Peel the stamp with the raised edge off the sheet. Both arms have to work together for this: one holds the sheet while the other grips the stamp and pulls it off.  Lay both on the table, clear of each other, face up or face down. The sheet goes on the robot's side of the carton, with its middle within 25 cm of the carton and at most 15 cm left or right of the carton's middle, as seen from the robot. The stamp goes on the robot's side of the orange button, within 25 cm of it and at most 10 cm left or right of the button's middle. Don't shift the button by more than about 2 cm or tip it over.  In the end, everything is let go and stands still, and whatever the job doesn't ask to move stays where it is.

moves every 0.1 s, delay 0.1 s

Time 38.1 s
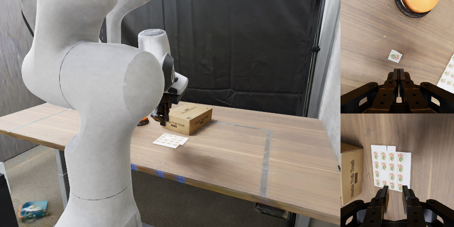C520 R492582456509591541460540418020e471442369 L445589489530595499595470502002e372449430

L528530510500497524499
L527532510500498521499
L526534511500498517499
L520535511501499510499
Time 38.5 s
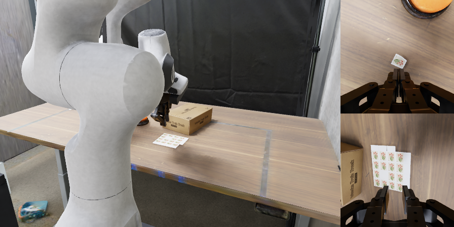C520 R492582456508591540460540418020e471442369 L449595489504600500600496505002e383454431

L515535510501500506499
L511530509
L510524508
L511518507
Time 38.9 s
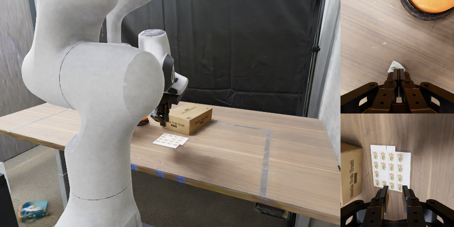C520 R492582456508591540460540418020e471442369 L450602490499600499600501506002e389459434

L512515506
L513512505
L513511505
L513509505
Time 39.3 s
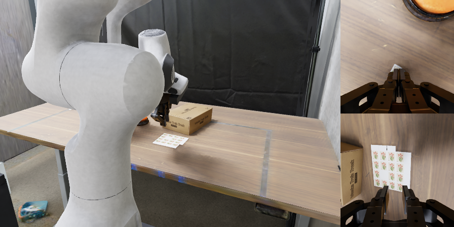C520 R492582456508591541460540418020e471442369 L450604491498600499600502506002e391460435

L513509505
L513508505
L512509505
L511505505
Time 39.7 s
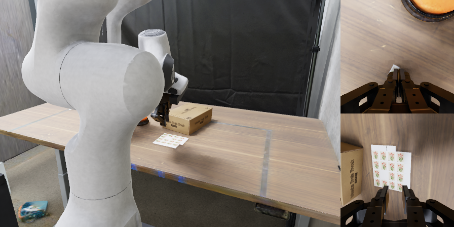C520 R492582456508591541460540418020e471442369 L451605491498600499600502506002e391461435

L508501504
L506492503
L504486502
L505473501
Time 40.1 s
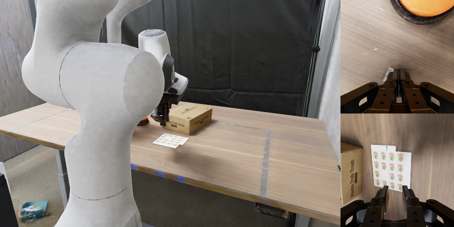C520 R492582456508591541460540418020e471442369 L454605492499600501600501505002e392461435

L506460499
L506450497
L506443496
L502456495
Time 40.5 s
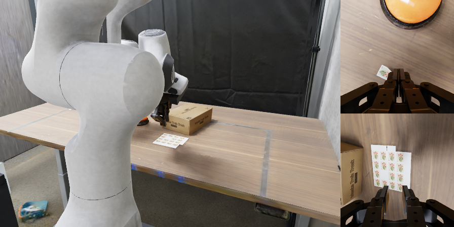C520 R492582456508591541460540418020e471442369 L457595493500600502600500505002e390459432

L497471494
L494486494
L492494494
L492497494
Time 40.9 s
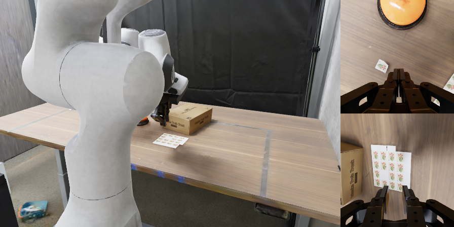C520 R492582456508591541460540418020e471442369 L459589494501600502600499505002e388456430

L493496494
L494496495
L495495496
L496495497
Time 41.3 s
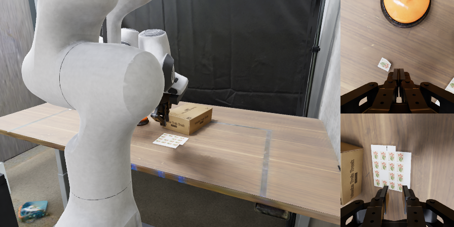C520 R492582456508591541460540418020e471442369 L458589493499600501600501505002e388456430

L497497497
L498498498
hold
hold
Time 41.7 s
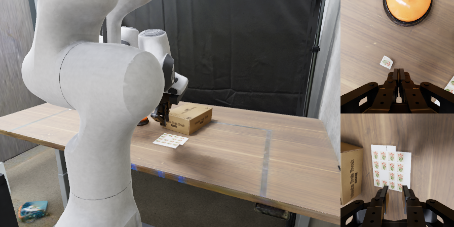C520 R492582456508591541460540418020e471442369 L457588492499600500600501505002e387455429

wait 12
L498515501500499499499
L495529501
L495529502
L495534502
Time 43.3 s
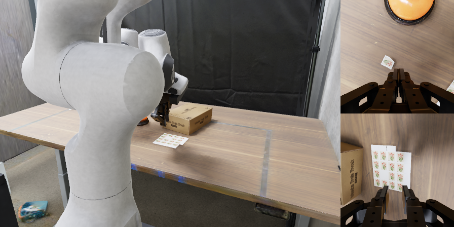C520 R492582456508591541460540418020e471442369 L456591492499600500600501505002e388456430

L496533503500498499499
L497529504
L499527504
L500523504
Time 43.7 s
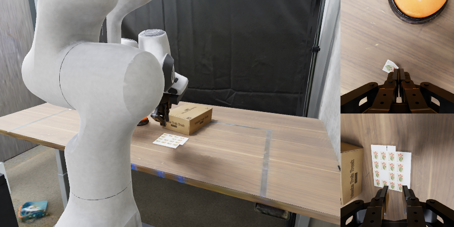C520 R492582456508591541460540418020e471442369 L454599491498600500600502506002e390459432

L502519504
L502516504500498497499
L503514504500498497499
L503513504499498497499
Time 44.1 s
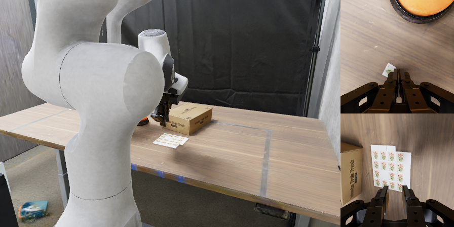C520 R492582456508591541460540418020e471442369 L454603491498600501600502506002e392461434

L503512503
L504512504
L505513504
L505511504
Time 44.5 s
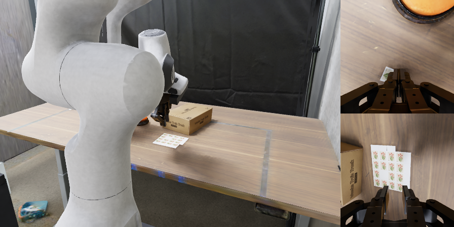C520 R492582456508591541460540418020e471442369 L453606491498600500600502506002e393462435

L506509504
L506507504
L506507504
L506507504
L506507504
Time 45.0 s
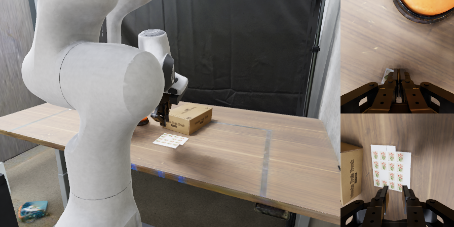C520 R492582456508591541460540418020e471442369 L453606491498600500600502507002e394462435

L505507503
L504507502
L503507501
L503507501
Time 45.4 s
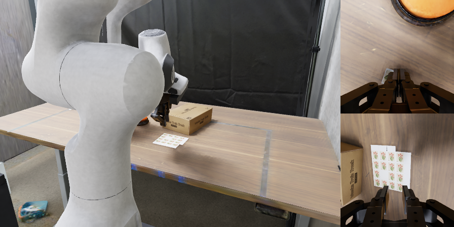C520 R492582456508591541460540418020e471442369 L454606492499600500600501508002e393462435

L503507501
L502507501
L502505501
L501503501
L501502501
L501501501
L501500500
hold
L501499500
L501498500
L501496500
L501494500
L501487500
L501481500
L503468500
L504457499
L505448497
L505443496
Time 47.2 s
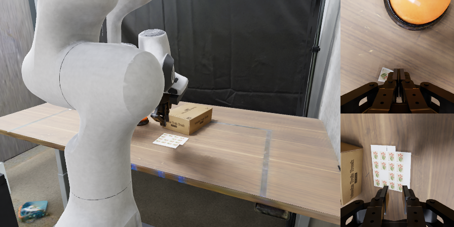C520 R492582456508591541460540418020e471442369 L456599494501600501600499509002e391460433

L502456494
L499472493
L496486492499501502499
L495494492498501503499
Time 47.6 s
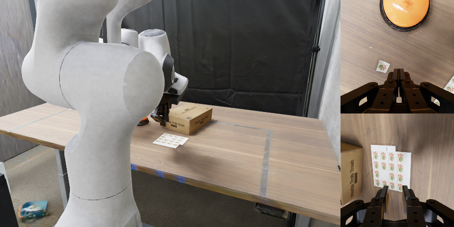C520 R492582456508591541460540418020e471442369 L458589494502600501600498508002e388456430

L494496492498501503499
L494496493498501503499
L495495495
L496495498
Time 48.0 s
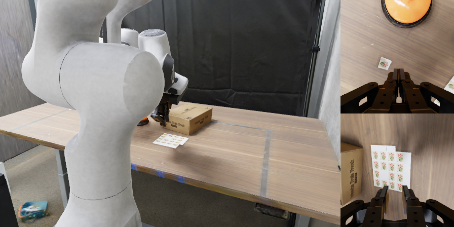C520 R492582456508591541460540418020e471442369 L458589493500600500600500508002e387456430

L497495499
L498497500
L498499500
hold
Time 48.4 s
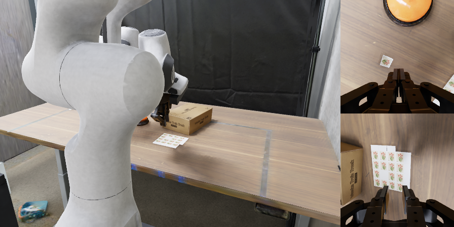C520 R492582456508591541460540418020e471442369 L457587492500600499600500508002e387455429

hold
hold
L499501500501501500529
L500501500501501500529
L500500501501500500526
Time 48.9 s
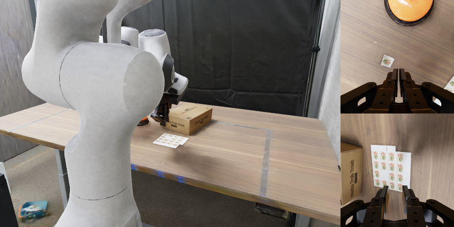C520 R492582456508591541460540418020e471442369 L457588492499600499600501507009e387455429

L501500501501500499518
L501500501501500499509
hold
hold
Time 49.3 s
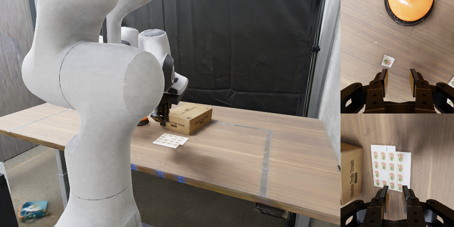C520 R492582456508591541460540418020e471442369 L457588492499600499600501507031e387455429

hold
hold
hold
hold
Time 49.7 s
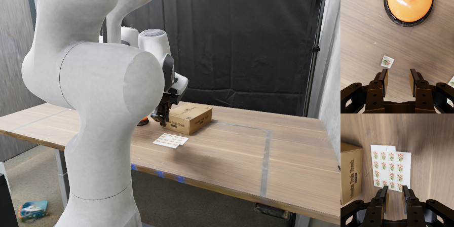C520 R492582456508591541460540418020e471442369 L457588492500600500600500507031e387455429

hold
hold
hold
hold
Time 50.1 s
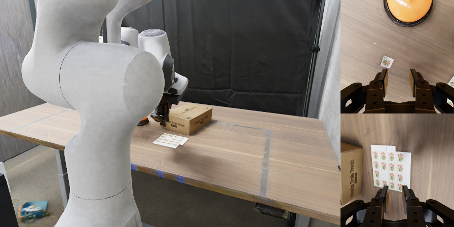C520 R492582456508591541460540418020e471442369 L457588492500600500600500507031e387455429

hold
hold
hold
hold
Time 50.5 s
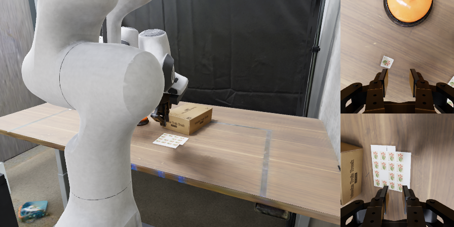C520 R492582456508591541460540418020e471442369 L457588492500600500600500507031e387455429

hold
hold
hold
hold
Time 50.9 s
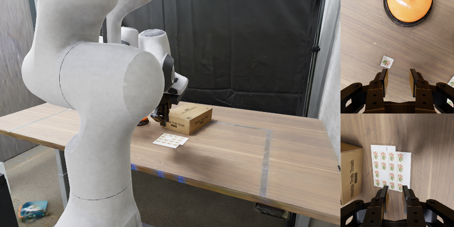C520 R492582456508591541460540418020e471442369 L457588492500600500600500507031e387455429

hold
hold
hold
hold
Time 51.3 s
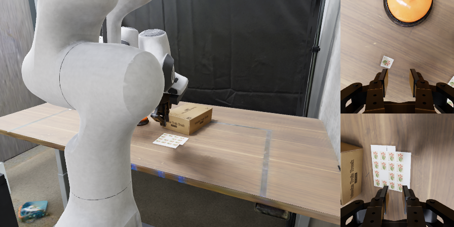C520 R492582456508591541460540418020e471442369 L457588492500600500600500507031e387455429

done
